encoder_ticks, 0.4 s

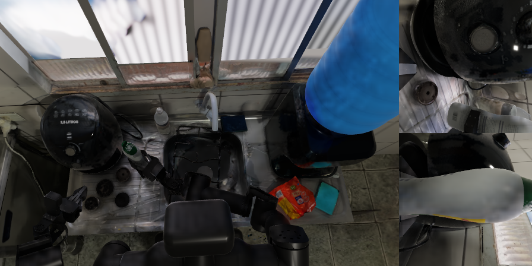R joints -28 -9 75 -89 -28 -2 -21, 396 247 143, 63 77 -1, 77 -63 0, 36. L joints 56 22 55 -138 30 36 -45, 262 433 157, 77 -31 -56, -38 -93 0, 0. Camera 69 -4 1211, 36 -1 -93, -5 -100 0
1728,1951,2898,1040,1733,2029,1808,36,2680,2295,2673,473,2393,2452,1538,0

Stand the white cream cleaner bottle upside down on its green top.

1750,1973,2993,885,1758,2135,1589,0,2680,2295,2673,473,2393,2452,1538,0
